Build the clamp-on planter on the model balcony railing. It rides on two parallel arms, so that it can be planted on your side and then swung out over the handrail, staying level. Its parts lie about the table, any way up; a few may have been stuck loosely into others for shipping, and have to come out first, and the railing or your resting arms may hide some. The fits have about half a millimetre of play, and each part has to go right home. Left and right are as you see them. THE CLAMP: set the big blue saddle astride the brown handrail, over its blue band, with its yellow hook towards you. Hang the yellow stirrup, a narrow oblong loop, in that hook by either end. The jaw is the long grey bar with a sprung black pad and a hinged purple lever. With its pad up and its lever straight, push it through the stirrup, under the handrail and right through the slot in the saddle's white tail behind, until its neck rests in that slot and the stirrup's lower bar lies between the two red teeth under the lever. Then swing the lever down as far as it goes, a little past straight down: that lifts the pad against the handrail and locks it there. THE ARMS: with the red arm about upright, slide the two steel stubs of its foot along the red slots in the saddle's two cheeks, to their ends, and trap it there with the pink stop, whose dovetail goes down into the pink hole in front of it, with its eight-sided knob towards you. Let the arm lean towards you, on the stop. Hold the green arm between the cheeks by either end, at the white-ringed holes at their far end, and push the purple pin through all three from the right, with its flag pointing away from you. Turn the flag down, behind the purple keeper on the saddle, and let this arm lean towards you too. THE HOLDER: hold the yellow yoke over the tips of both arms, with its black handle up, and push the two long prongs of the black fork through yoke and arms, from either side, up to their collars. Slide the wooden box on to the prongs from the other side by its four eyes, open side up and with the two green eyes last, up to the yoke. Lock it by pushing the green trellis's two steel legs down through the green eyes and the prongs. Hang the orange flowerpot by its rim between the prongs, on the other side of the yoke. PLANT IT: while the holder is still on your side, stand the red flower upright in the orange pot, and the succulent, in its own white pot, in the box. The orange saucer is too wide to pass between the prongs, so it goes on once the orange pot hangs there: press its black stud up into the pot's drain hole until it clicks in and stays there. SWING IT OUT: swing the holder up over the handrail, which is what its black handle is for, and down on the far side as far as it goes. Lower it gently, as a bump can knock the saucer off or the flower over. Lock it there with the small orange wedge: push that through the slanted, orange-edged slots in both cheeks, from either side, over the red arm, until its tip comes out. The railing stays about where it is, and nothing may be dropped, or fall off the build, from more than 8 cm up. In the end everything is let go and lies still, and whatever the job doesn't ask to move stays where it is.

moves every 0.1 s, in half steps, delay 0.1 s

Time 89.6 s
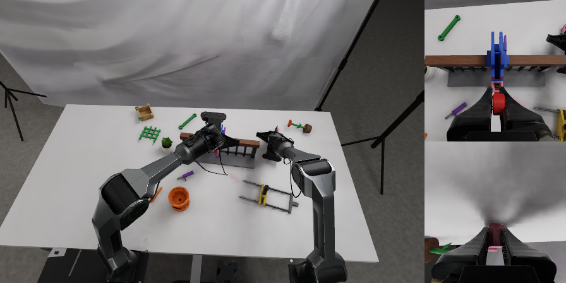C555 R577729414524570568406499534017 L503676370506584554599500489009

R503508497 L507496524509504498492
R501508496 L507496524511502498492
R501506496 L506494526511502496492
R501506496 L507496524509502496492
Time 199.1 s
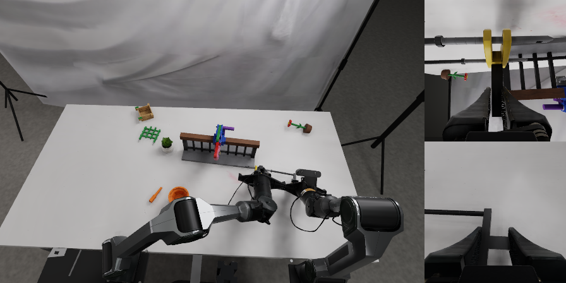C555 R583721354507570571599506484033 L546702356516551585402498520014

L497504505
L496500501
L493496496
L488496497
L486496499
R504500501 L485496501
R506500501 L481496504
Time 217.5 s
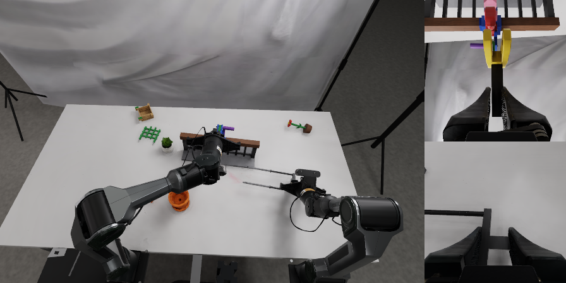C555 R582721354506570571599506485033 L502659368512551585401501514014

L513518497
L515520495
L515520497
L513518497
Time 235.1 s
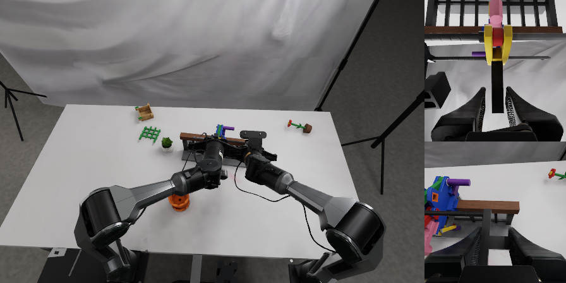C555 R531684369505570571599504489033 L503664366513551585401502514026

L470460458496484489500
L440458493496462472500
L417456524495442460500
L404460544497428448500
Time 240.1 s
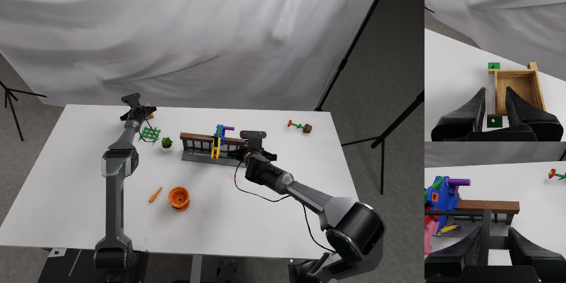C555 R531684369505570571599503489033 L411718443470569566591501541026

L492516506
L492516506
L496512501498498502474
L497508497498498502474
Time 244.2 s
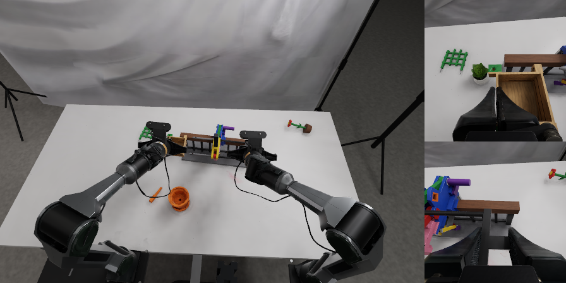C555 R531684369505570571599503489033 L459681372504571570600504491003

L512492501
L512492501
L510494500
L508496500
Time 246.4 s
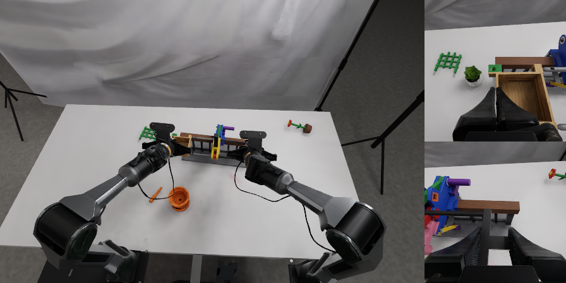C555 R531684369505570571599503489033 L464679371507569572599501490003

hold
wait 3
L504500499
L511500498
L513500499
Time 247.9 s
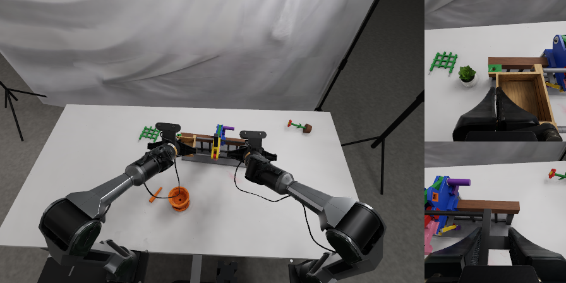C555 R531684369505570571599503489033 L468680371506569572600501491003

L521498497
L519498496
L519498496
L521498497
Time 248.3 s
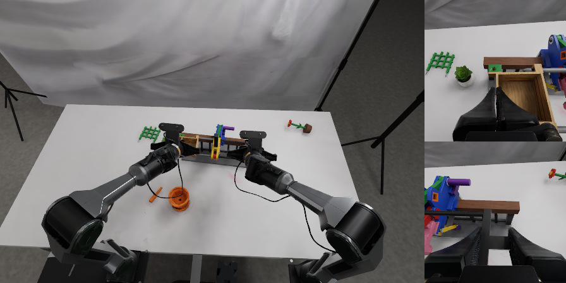C555 R531684369505570571599503489033 L471680370506569572600501491003

L519498496
L519498496
L519498496
L519498496
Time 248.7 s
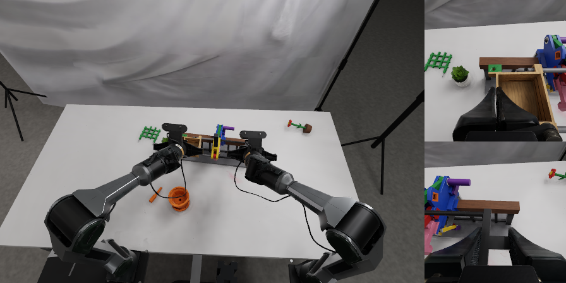C555 R531684369505570571599503489033 L474680370506569572600501490003

L521498497
L521498497
L515498497
L515498497
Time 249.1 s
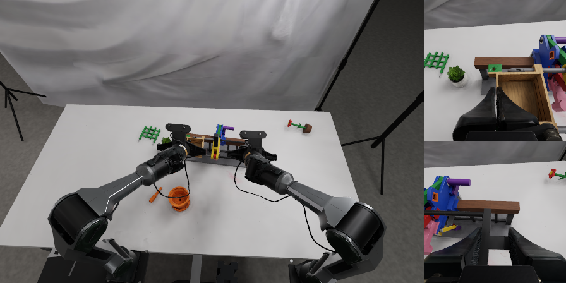C555 R531684369505570571599503489033 L476680370506569572600501490003

L517498498
L519496496
L521496497
L521498497
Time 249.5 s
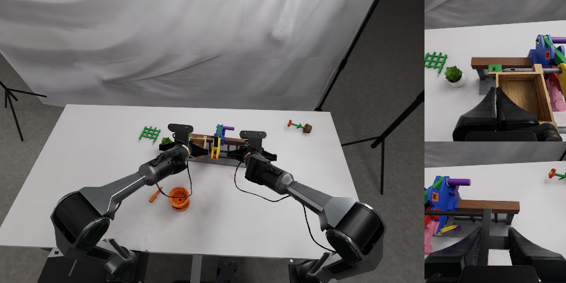C555 R531684369505570571599503489033 L478680369506569572600502490003

L522498495
L517498496
L517498496
L519498496
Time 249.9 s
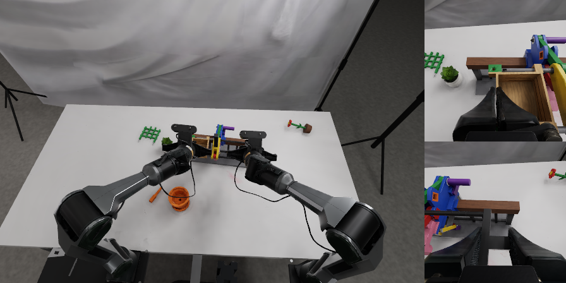C555 R531684369505570571599503489033 L481680369506569572600501490003

L519498496
L519498496
L519498496
L519498496
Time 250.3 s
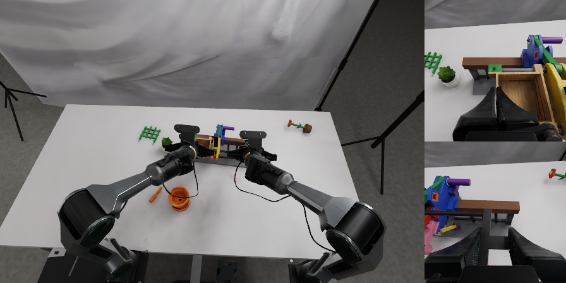C555 R531684369505570571599503489033 L483680369506569572600502490003

L515496497
L515498497
L515498497
L515498497
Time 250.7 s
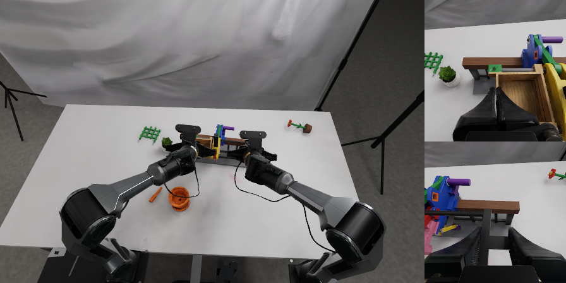C555 R531684369505570571599503489033 L483680369504569572600503491003

L515498497
L515498497
L513498497
L513498497
L511498498
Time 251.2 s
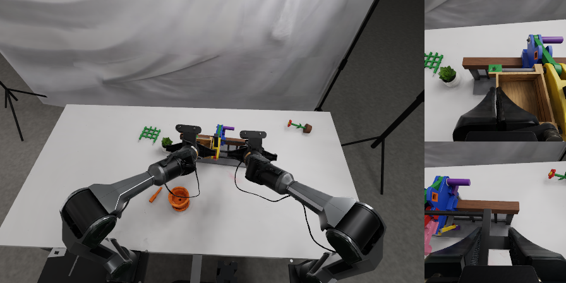C555 R531684369505570571599503490033 L483680369504569572600503491003

L511496496
L507500497500502498514
L500504498500500500500
L498504500
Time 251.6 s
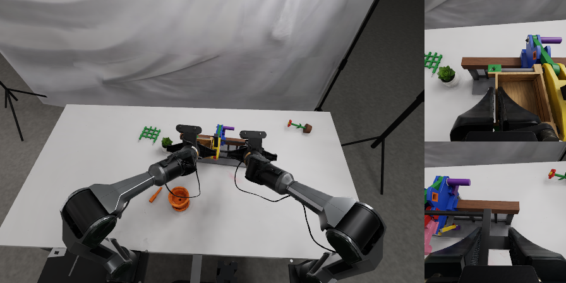C555 R531684369505570571599503490033 L485680368505569572600502491010

L485506503499498506491
L483504502499498506491
L485504503
L491504502
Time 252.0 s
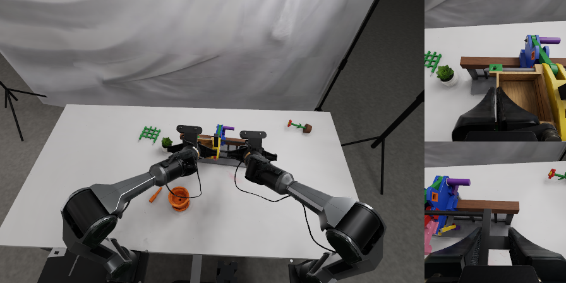C555 R531684369505570571599503489033 L485680368504569572600502492004

L491504502
L494502501
L494502501
L494502501
L494502501
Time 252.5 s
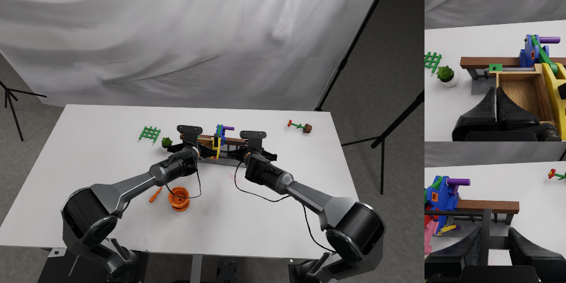C555 R531684369505570571599503489033 L485680368505569572600503491003

L494502501
L496502501
L496502499
L496502499
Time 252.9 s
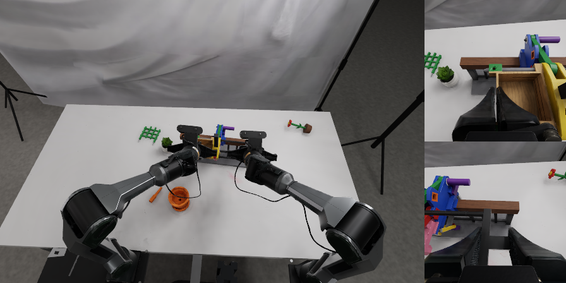C555 R531684369505570571599503489033 L485680368505569572600503491003

L496502499
L496502499
L496502499
L496502499
L496502499
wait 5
L502502498
L509502498
L513500497
L517500498
L517500498
L516500500
L516500500
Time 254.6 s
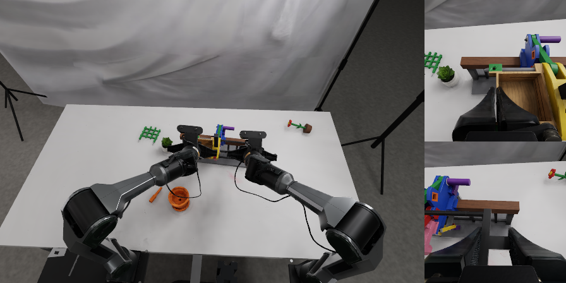C555 R531684369505570571599503489033 L485680368504569572600503491003

L515500499
L516500500
L515500499
L515500499
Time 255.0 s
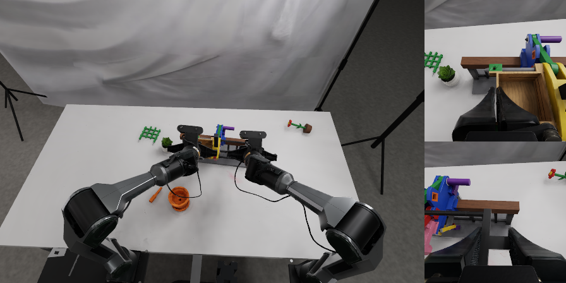C555 R531684369505570571599503489033 L485680368503569572600504492003

L515500499
L515500499
L513500499
L513500499
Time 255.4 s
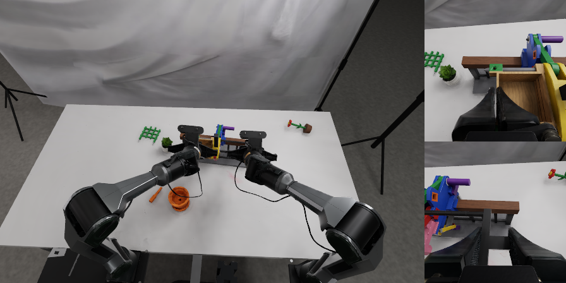C555 R531684369505570571599503489033 L485680368502569572600505493004

L513500499
L506502499500502498500
L500504498500500500500
L500504498500500500514
L500502498498500500514
L498502500500500502508
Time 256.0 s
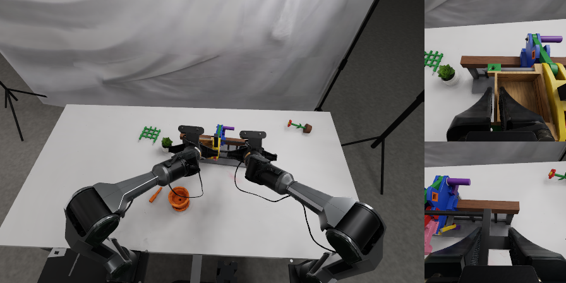C555 R531684369505570571599503490033 L486680368502569572600504493013

L490500500
L490500500
L490500500
L489488485
L490474471
L481456459
L474446453500498502500
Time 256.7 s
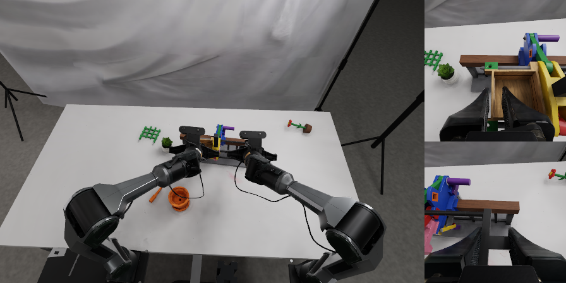C555 R531684369505570571599503490033 L486679366502570572600504493017

L446454475501492506506
L423466497501488513506
L407476512503484515500
L427484512502488511500
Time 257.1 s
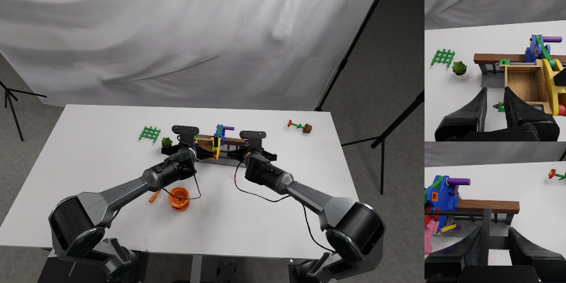C555 R531684369505570571599503490033 L479672362497570572600508497022

L428494519501492513523
L422504527503496515523
L412508535502498517512
L434502530503500513500
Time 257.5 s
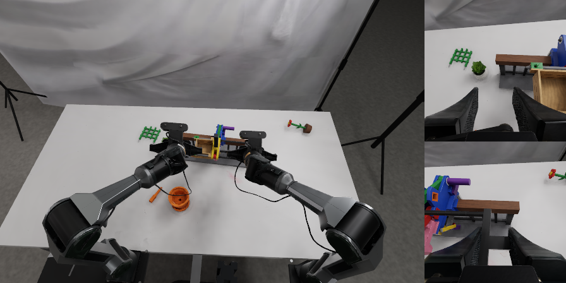C555 R531684369505570571599503490033 L468673366488570571599514503044

L443512532504506511525
L446526537502510509525
L441540544500512508513
L453532535500510508500
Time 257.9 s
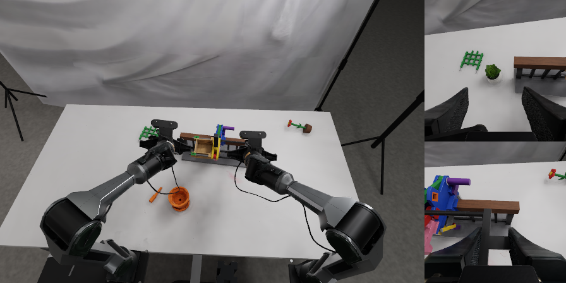C555 R531684369505570571599503490033 L458677371485569571598519502069

L462540532499510504500
L463548535498512502500
L460560542497514497500
L466548531498512500500
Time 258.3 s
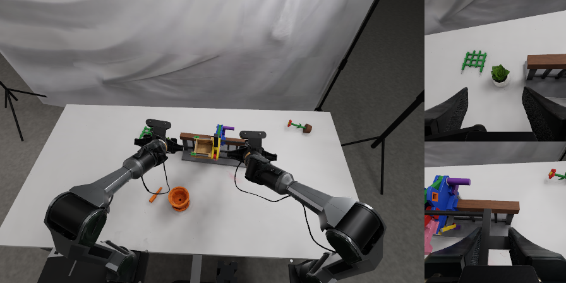C555 R531684369505570571599503490033 L451685377487570570598520497070

L474550531499514496500
L480556532500516490500
L481566539499518485500
L485552529500516490500
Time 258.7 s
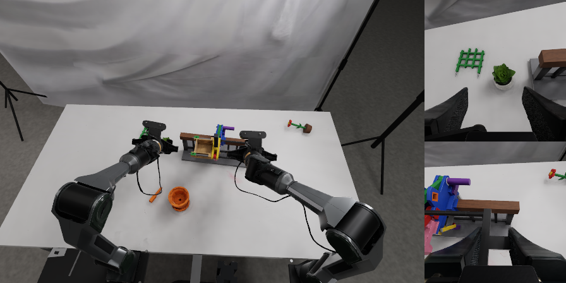C555 R531684369505570571599503490033 L447695383495572569598516490070

L495546523502516490500
L501542521503516486500
L502540519503516486500
L501534515503514488500
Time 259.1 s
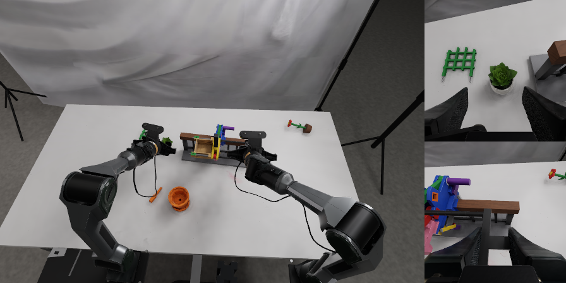C555 R531684369505570571599503490033 L446704387506573568598510481070

L500524510502510492500
L503518507504510493500
L503514505503510495500
L503512505503510495500
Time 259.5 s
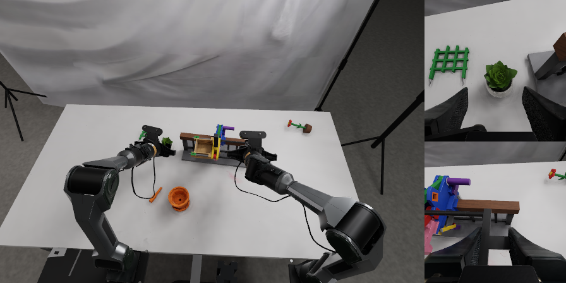C555 R531684369505570571599503490033 L447709388513572568597505476070

L501512504503508495500
L501512504503508495500
L501512504503508495500
L500506502503506495500
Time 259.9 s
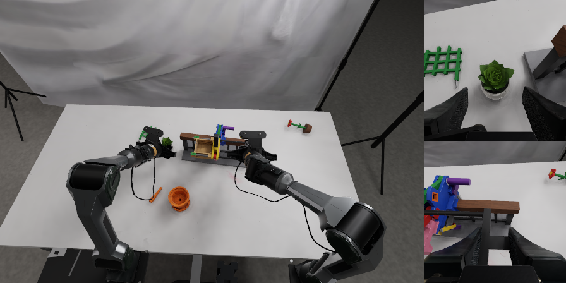C555 R531684369505570571599503490033 L448712389518572568596503472070

hold
L496496499
L496496499
L496496499
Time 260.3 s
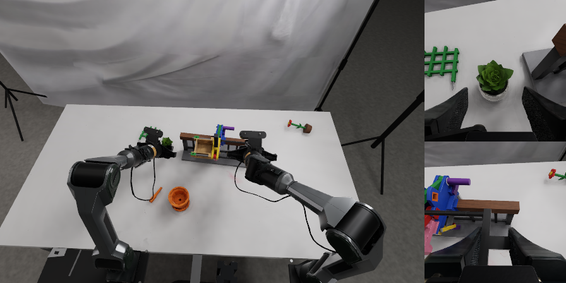C555 R531684369505570571599503490033 L448713390520571568596501471070

L496496499
L498496500
L498496500
hold
